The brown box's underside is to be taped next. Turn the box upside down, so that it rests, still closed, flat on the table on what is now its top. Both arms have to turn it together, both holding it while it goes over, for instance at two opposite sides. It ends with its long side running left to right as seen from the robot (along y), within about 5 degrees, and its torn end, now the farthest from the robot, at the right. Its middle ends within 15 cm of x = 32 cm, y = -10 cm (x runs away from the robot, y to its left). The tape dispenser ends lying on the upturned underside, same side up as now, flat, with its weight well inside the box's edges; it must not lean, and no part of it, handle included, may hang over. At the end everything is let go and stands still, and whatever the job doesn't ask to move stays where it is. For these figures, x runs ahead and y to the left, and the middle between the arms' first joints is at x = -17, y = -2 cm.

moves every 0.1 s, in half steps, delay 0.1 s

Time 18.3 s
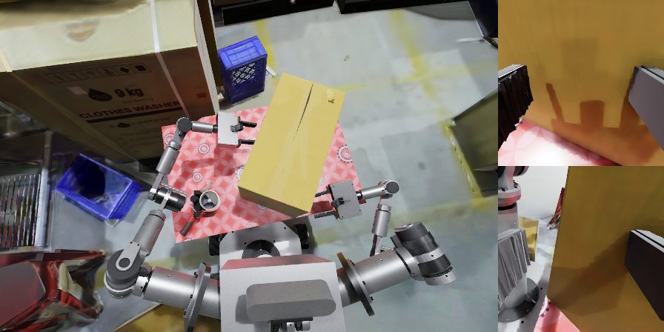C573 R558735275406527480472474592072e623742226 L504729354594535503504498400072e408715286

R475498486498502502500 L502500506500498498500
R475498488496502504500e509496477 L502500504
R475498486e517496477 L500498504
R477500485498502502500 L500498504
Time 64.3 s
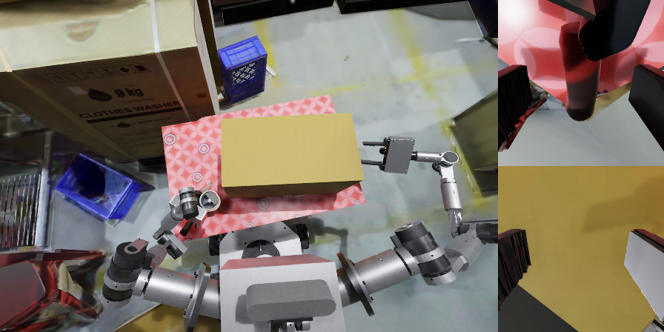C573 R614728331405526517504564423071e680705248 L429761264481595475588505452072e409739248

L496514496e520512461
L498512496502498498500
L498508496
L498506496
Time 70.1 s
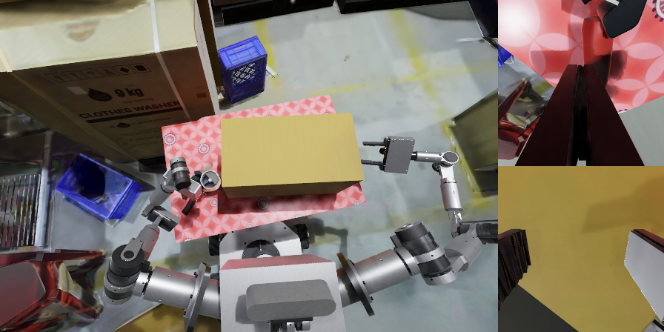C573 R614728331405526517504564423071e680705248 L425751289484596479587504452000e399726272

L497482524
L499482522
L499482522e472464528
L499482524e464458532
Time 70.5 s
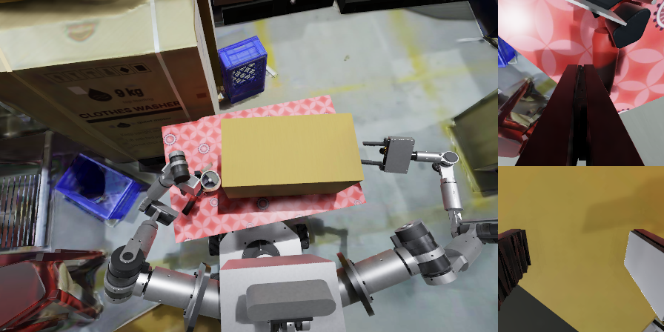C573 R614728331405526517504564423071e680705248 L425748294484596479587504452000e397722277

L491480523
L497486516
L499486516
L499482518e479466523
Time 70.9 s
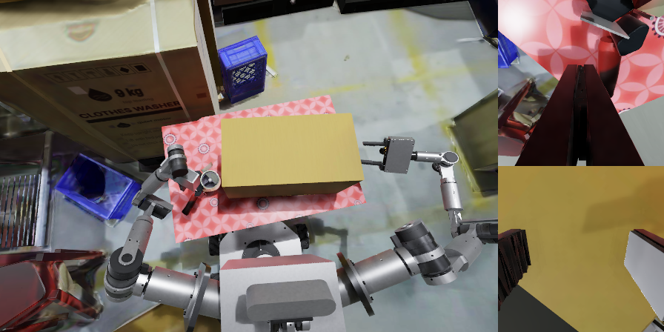C573 R614728331405526517504564423071e680705248 L424744298484596479587504452000e393715282

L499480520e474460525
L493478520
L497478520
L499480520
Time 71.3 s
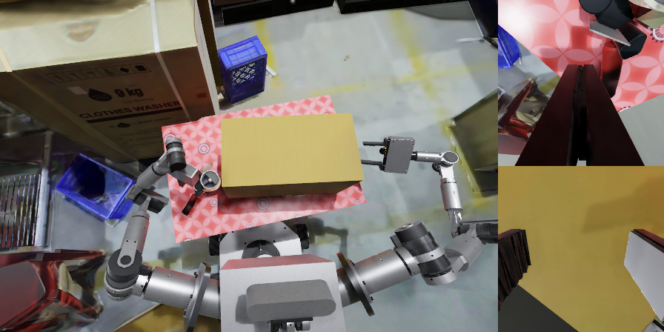C573 R614728331405526517504564423071e680705248 L424740302484596479587504452000e390709286

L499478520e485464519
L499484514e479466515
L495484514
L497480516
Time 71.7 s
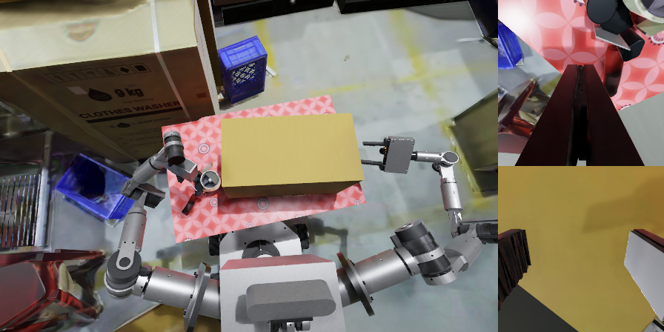C573 R614728331405526517504564423071e680705248 L424736306484596479587504452000e389703289

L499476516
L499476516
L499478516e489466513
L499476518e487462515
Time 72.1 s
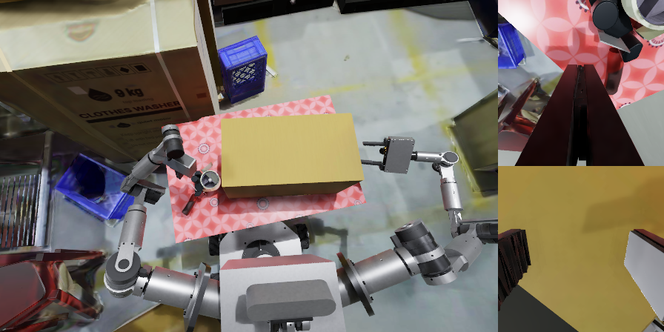C573 R614728331405526517504564423071e680705248 L424731309484596479587504451000e390699292

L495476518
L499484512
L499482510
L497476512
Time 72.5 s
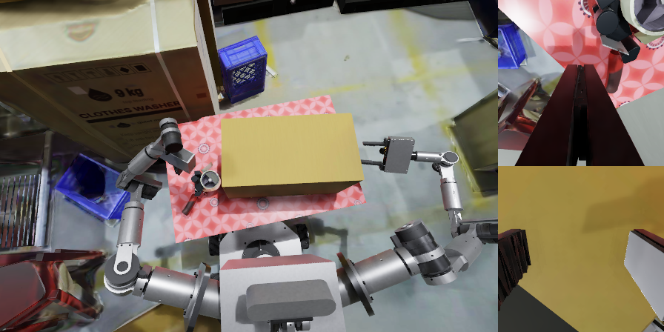C573 R614728331405526517504564423071e680705248 L423728312484596479587504452000e389694294

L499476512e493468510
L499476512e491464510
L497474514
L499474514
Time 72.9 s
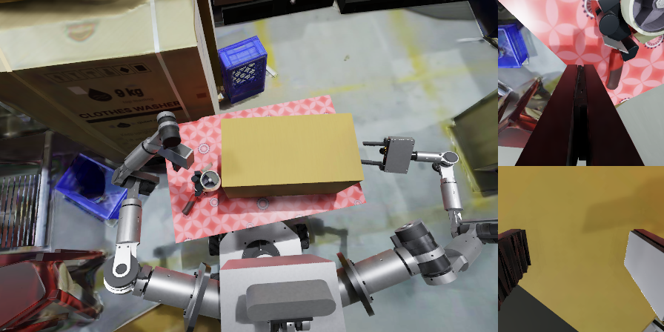C573 R614728331405526517504564423071e680705248 L423722315484596479587504452000e388688296

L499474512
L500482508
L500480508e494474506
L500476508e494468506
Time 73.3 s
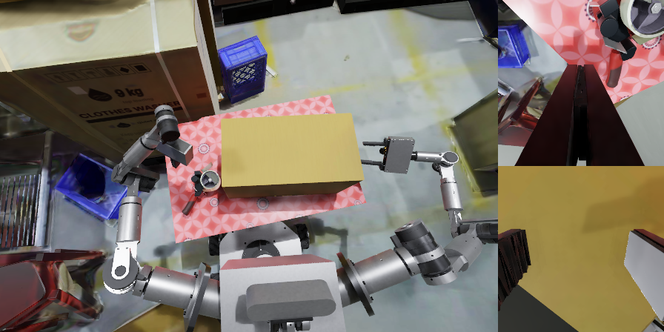C573 R614728331405526517504564423071e680705248 L423717316484596479587504451000e389684298

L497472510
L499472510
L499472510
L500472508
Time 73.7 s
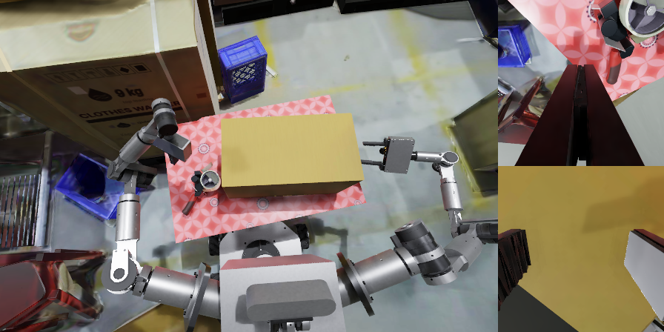C573 R614728331405526517504564423071e680705248 L423712318484596479587504452000e389679299

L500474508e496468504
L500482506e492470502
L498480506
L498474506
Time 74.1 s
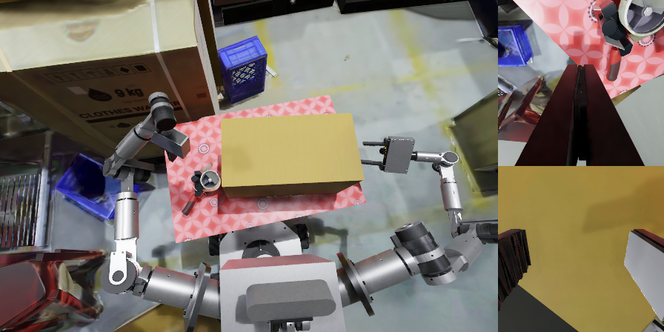C573 R614728331405526517504564423071e680705248 L423707320484596479587504452000e389673300

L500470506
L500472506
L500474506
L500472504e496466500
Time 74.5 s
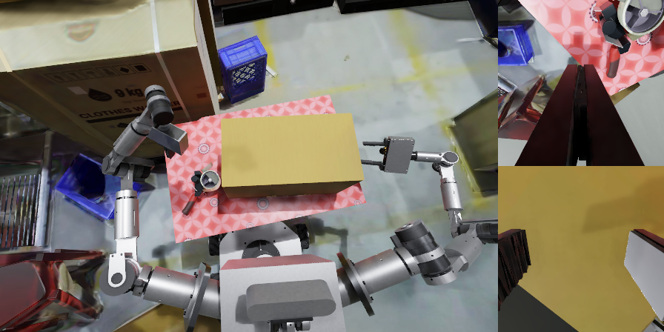C573 R614728331405526517504564423071e680705248 L422701321484596479587504452000e390669301

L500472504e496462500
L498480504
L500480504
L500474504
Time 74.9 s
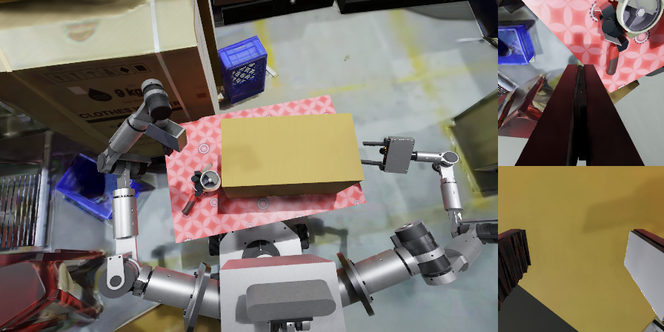C573 R614728331405526517504564423071e680705248 L422696322483596479587505452000e391663301

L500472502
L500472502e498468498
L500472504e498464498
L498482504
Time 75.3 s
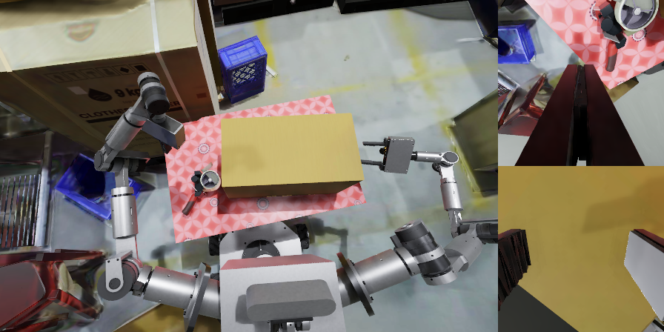C573 R614728331405526517504564423071e680705248 L422691322483596479587504451000e391659302

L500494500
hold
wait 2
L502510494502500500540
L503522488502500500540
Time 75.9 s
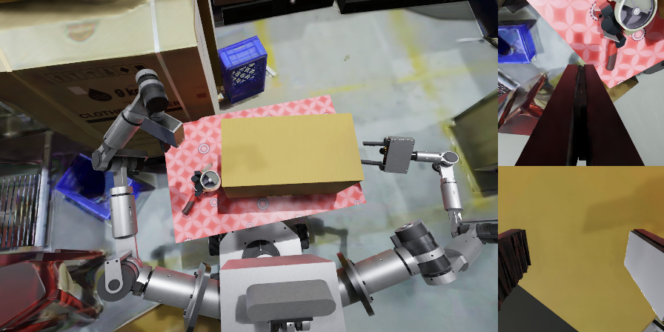C573 R614728331405526517504564423071e680705248 L422690322483596480587505451010e391657301

L501526488500500500540
L501526488500500498532
L503520490500498498517
L501518488e484504495
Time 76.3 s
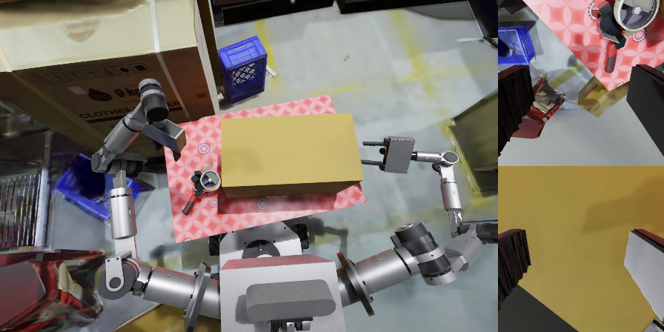C573 R614728331405526517504564423071e680705248 L423694320484597480587505452070e388661301

L503522486e482504493
L501524486
L501524486502500498500
L501524486
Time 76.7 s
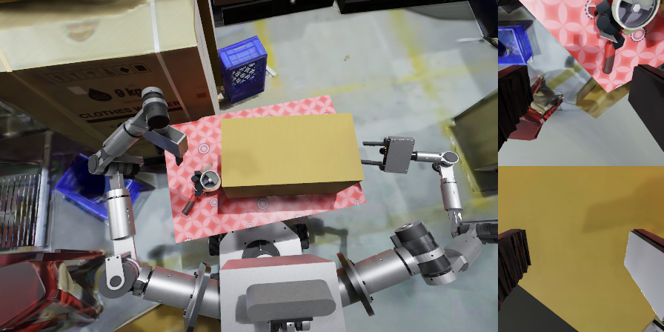C573 R614728331405526517504564423071e680705248 L424700316485597481588504452072e385663300

L501524486
L503524486
L501520490
L501520490
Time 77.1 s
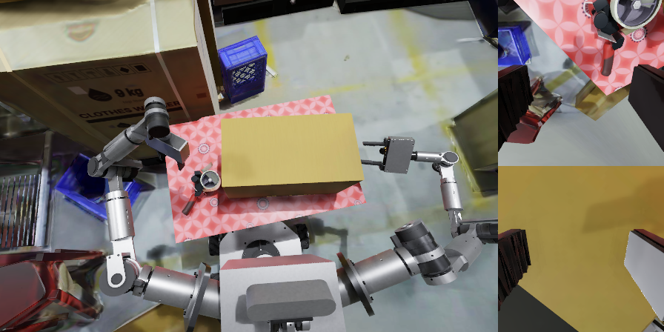C573 R614728331405526517504564423071e680705248 L424704314485597481588504452072e383667299

L503522486
L503522484500500498500
L503524486
L501524486
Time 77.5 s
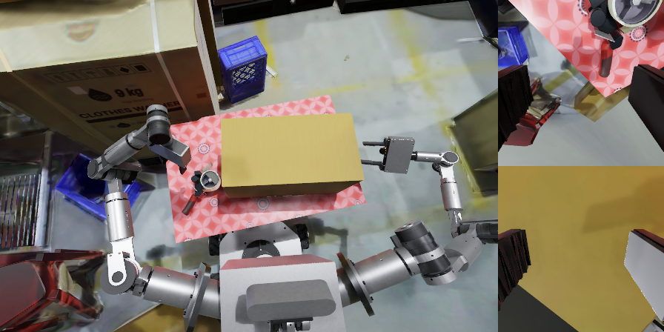C573 R614728331405526517504564423071e680705248 L425709311486597481588503452072e381670297

L501524484502500498500
L503524484
L501518490
L501518490
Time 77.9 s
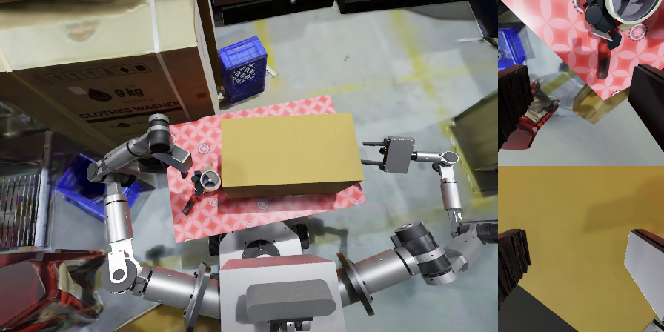C573 R614728331405526517504564423071e680705248 L425713308487598482588503452072e379673296

L503522486
L503524484
L503524484500500498500
L503524486
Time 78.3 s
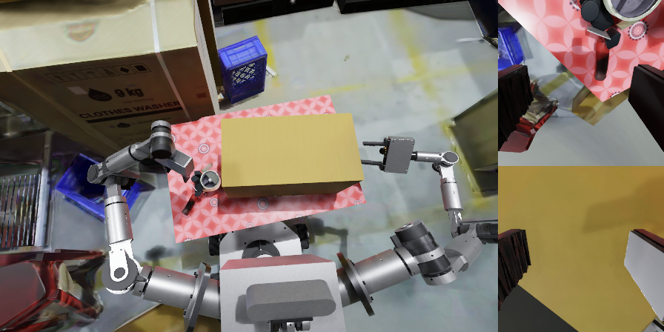C573 R614728331405526517504564423071e680705248 L426718305488598482588502452072e378675295

L501524484
L501524484502498500500
L501518490
L503518488e498522494
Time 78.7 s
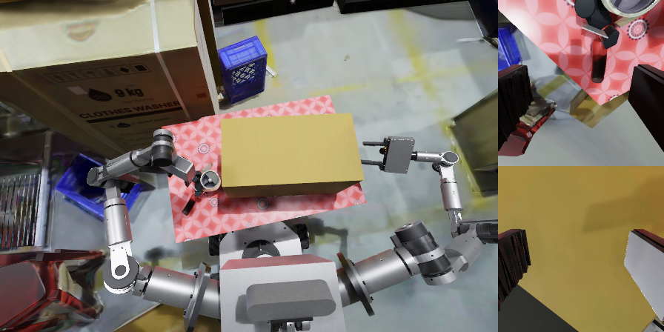C573 R614728331405526517504564423071e680705248 L427722302489598483588502453072e376679294

L503522486500500498500e498526492
L503524484
L503524484
L503524486
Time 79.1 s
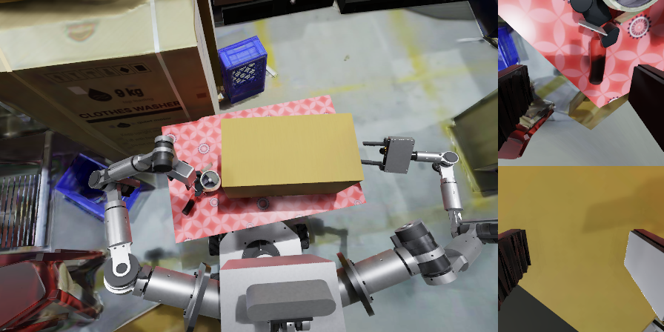C573 R614728331405526517504564423071e680705248 L427727299489598483588502453072e375683292

L503524486500500498500
L503524484
L501518488
L501518488
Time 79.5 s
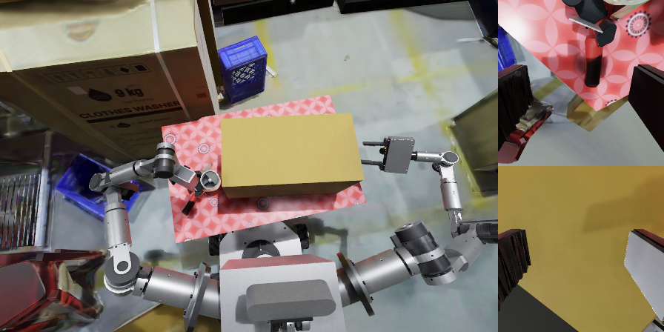C573 R614728331405526517504564423071e680705248 L428732296491598484588501453072e373686290

L501522486502500500500
L501524486
L501524486500500498500e499530488
L501524488e499530486
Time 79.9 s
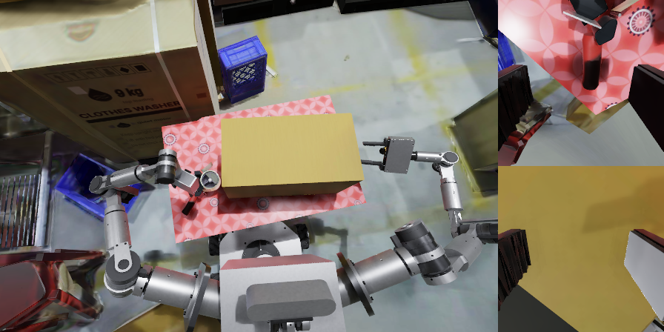C573 R614728331405526517504564423071e680705248 L428736294491598485588501453072e372689289

L503522488
L503518488
L501516490502500500500
L500514492
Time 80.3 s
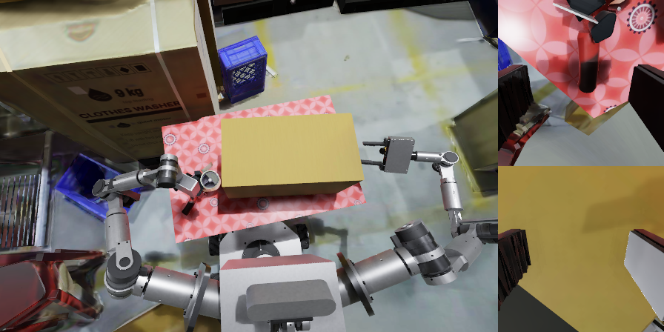C573 R614728331405526517504564423071e680705248 L428740292492598485588500453072e372693286

L500514492
L500514494e501520490
L500512494500498498500e501522490
L500512494
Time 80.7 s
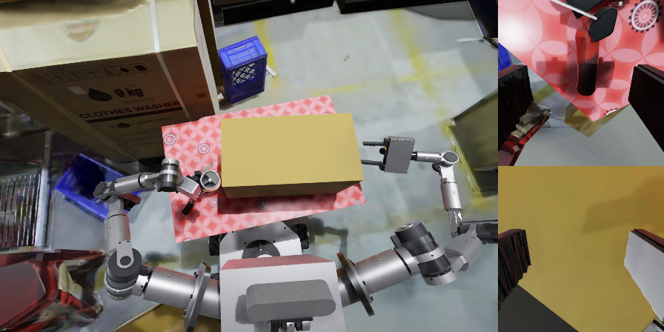C573 R614728331405526517504564423071e680705248 L428743290492599485588501453072e372695285

L498510496
L500508498
L500508498
L500508496
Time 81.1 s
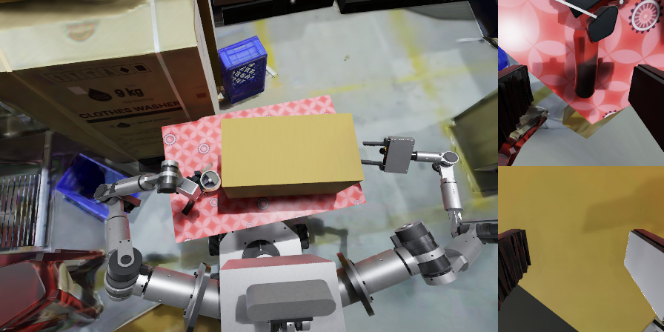C573 R614728331405526517504564423071e680705248 L428745289493599486589500454072e371697284

L500506496
L500506498e504516494
L500506498e506518492
L502506498
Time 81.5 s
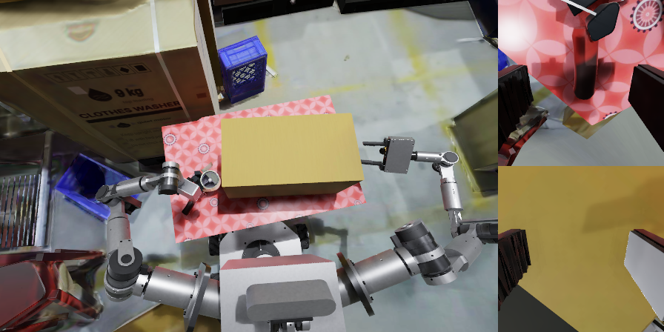C573 R614728331405526517504564423071e680705248 L428747289492599486589500454072e372699283

L500504498
L500504498
L500506498
L500506498
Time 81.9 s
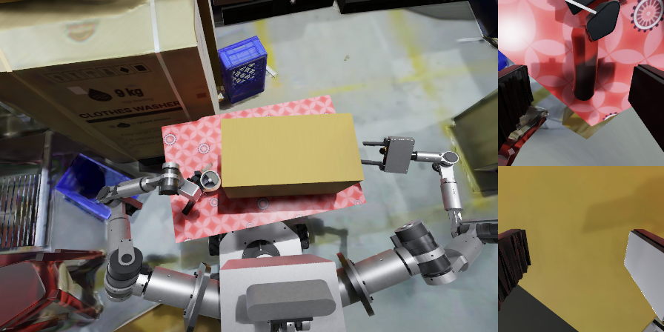C573 R614728331405526517504564423071e680705248 L428748289492599486589500454072e372701282

L500504498
L500504498e504516492
L500504498e504518492
L502504498
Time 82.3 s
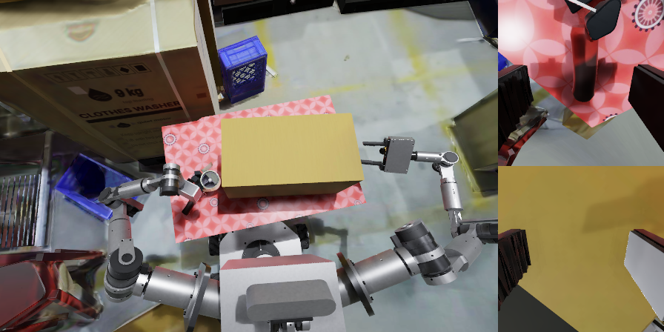C573 R614728331405526517504564423071e680705248 L428749288492599486589500454072e372702281

L500504498
hold
hold
hold
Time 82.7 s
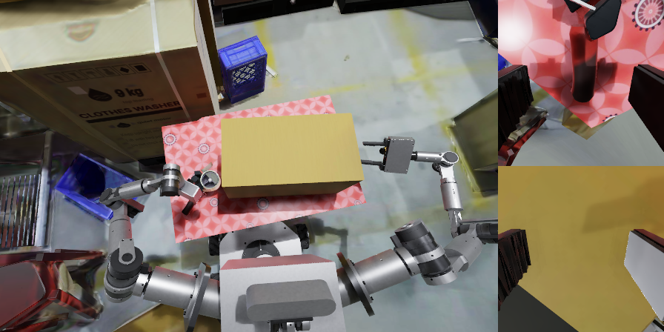C573 R614728331405526517504564423071e680705248 L428749288492599485589500454072e372703280

hold
L500512498502500498500
L498524496
L496522496502500498500
L498520496
L498524494502500500500
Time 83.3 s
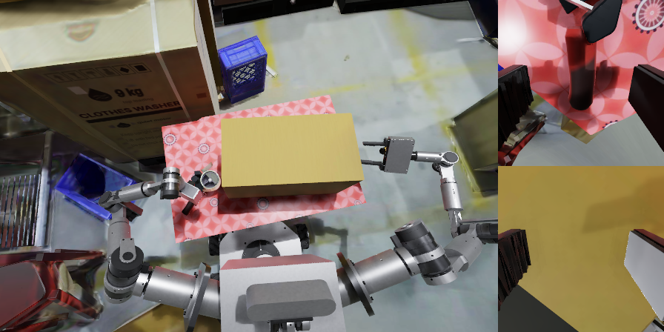C573 R614728331405526517504564423071e680705248 L429753287494599487589499454072e371705278

L498520496e501522482
L498520496502500498500e501524480
L500526494
L498520494
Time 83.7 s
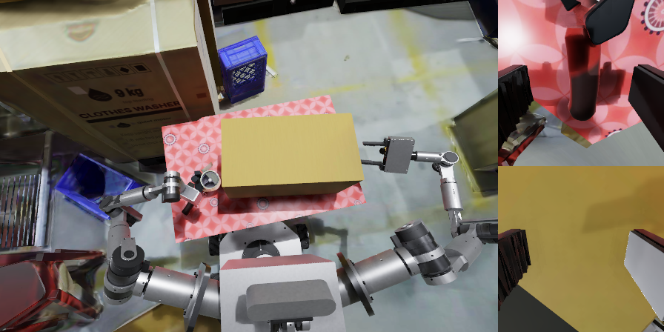C573 R614728331405526517504564423071e680705248 L428758287495599489589500454072e370709274

L498518494502500500500
L498520496
L496520496502500498500
L498514498e501520482
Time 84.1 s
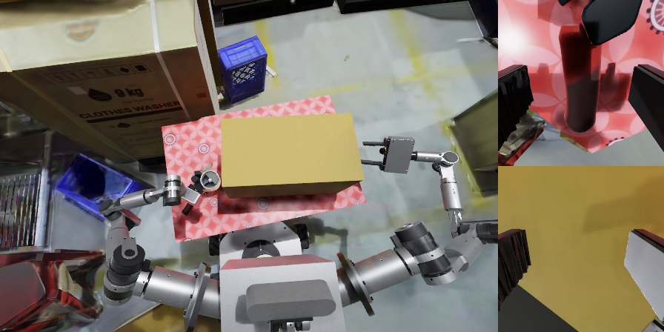C573 R614728331405526517504564423071e680705248 L429762286496599491589499454072e369711271

L498512496e507522484
L502514496
L500514496
L498512496502500500500
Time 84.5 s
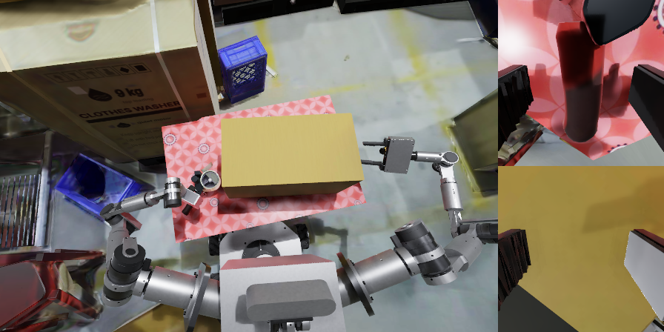C573 R614728331405526517504564423071e680705248 L428765285496600491589499454072e369713268

L498510498
L498508498
L500506498e507516486
L500508498e507518484
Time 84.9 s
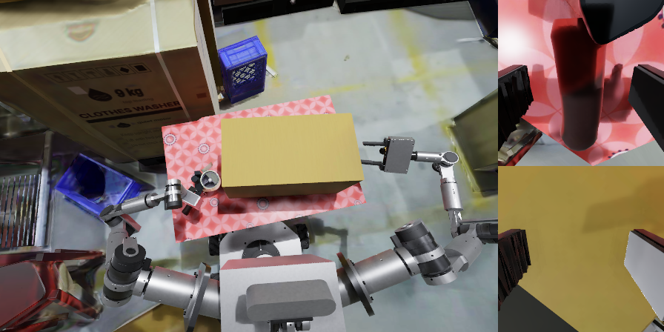C573 R614728331405526517504564423071e680705248 L428767285496600492589500454072e368714267

L502508498500500498500
L498508498
L500506498
L500506498
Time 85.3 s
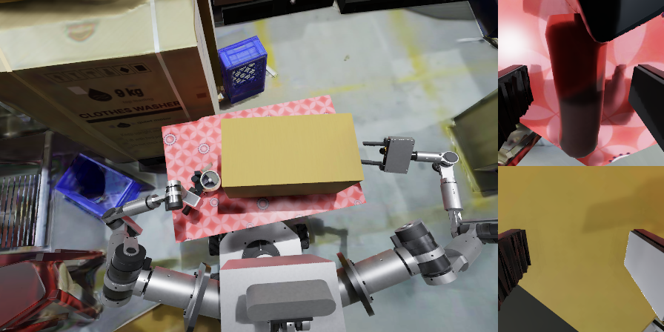C573 R614728331405526517504564423071e680705248 L428768284497600492589499454072e369717265

L500506500e505514486
L498504500502500500500e507516484
L502504498
L500506498
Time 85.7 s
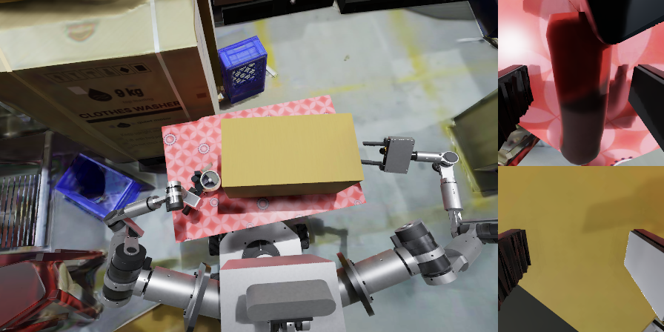C573 R614728331405526517504564423071e680705248 L428769285497600493589500454072e370718263

L500504498
L500502500
L500504500
L500504500e507514486
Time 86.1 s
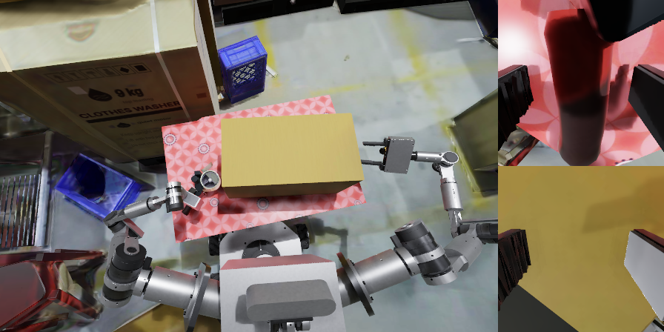C573 R614728331405526517504564423071e680705248 L428770284497600494589500454072e370719262

L498504500e507516484
L502506498
L500506498
hold
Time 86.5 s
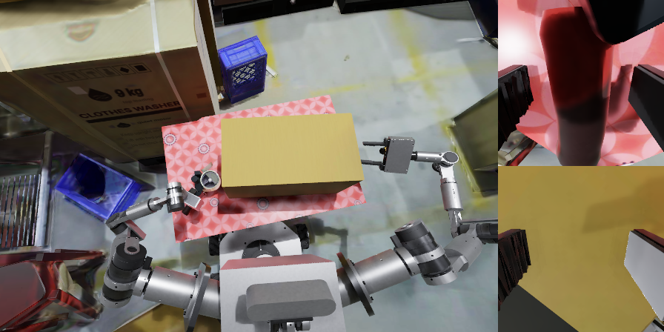C573 R614728331405526517504564423071e680705248 L428771284497600494589500454072e371721260

L500500500500500500460
L500500500500500500460
L500500500500500500460
L500500500500500500465
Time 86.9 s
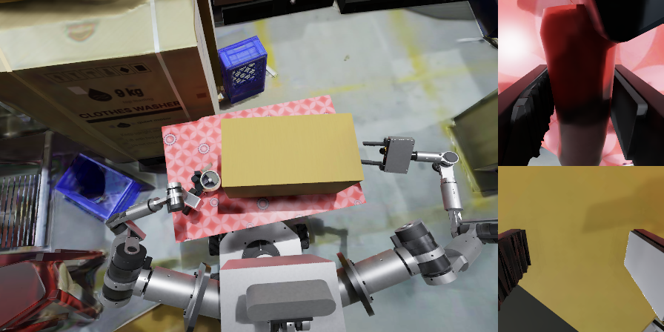C573 R614728331405526517504564423071e680705248 L428771284497600494589500454036e371721260

L500500500500500500465
L500500500500500500465
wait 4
L498490502
L496478504
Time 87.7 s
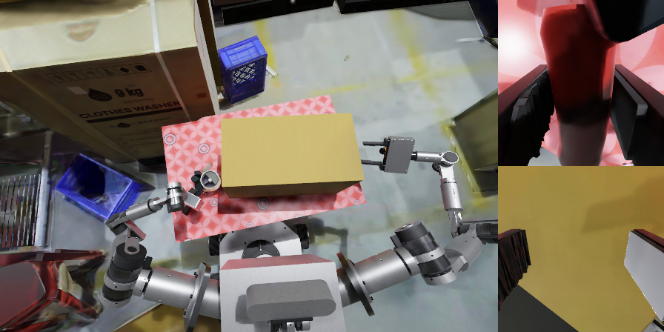C573 R614728331405526517504564423071e680705248 L428771284497600493589500454036e371721260

L494474502
L496472504
L496472504
L500484504e535534482
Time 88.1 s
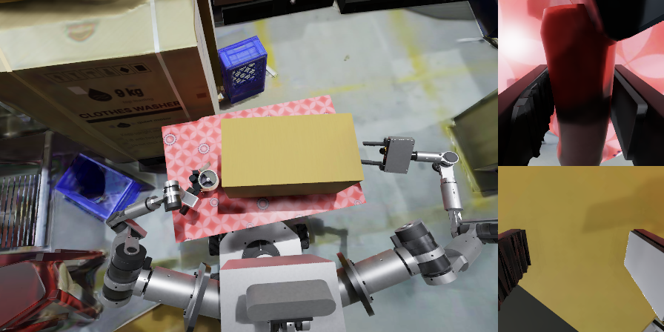C573 R614728331405526517504564423071e680705248 L426766284496600493589501454036e372721261

L504498498e515516489
hold
hold
hold
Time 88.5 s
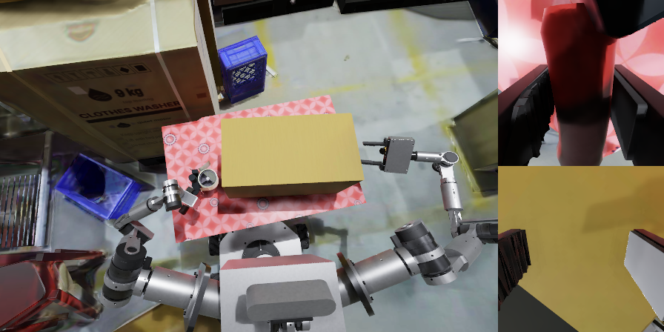C573 R614728331405526517504564423071e680705248 L426765284496600493589500454036e376725260

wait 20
L500488502
L500476504
L504486504e547530487
L506484504e545524493
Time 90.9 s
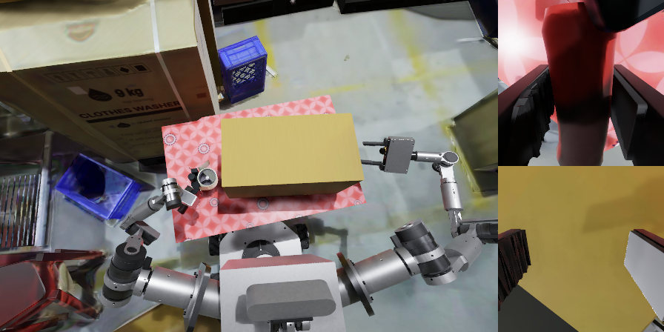C573 R614728331405526517504564423071e680705248 L425762285496600493589500454036e381728259

L502476504
L502482504
L502494502e520510497
hold
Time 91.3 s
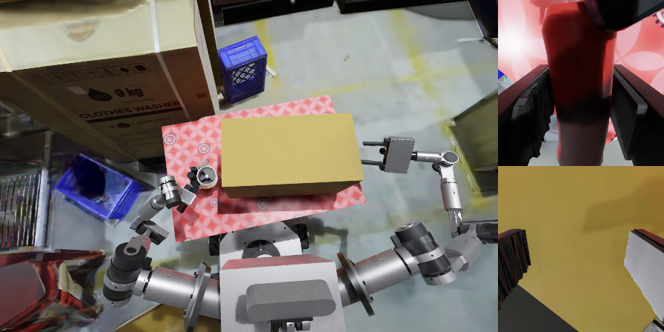C573 R614728331405526517504564423071e680705248 L426759286496600493589500454036e388731259

hold
hold
hold
L500492508
L497482516
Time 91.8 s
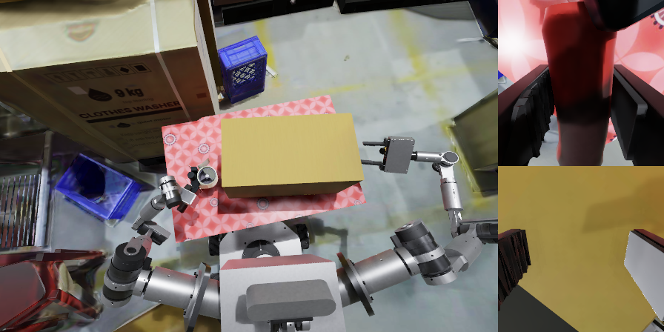C573 R614728331405526517504564423071e680705248 L426758286496600493589500454036e390731259

L499478518
L499478518
L499482514
L499484516e489482521
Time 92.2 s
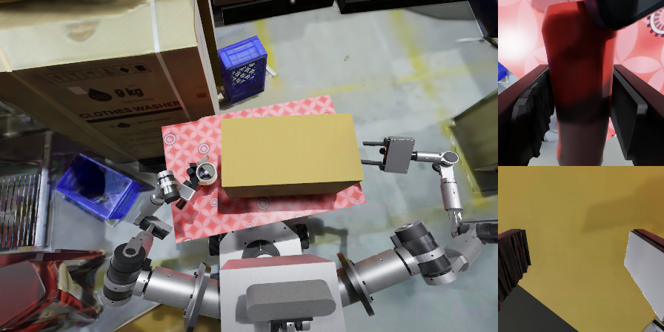C573 R614728331405526517504564423071e680705248 L425754289496600493589500454036e391730264

L499482518e484478525
L495478520
L497478520
L499478522
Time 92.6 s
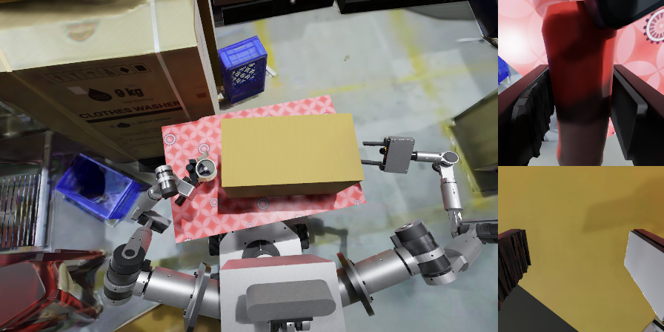C573 R614728331405526517504564423071e680705248 L425750293497600492589500453036e390726269

L499478520e486476525
L499478520e480472525
L497486514
L497484514502500498490
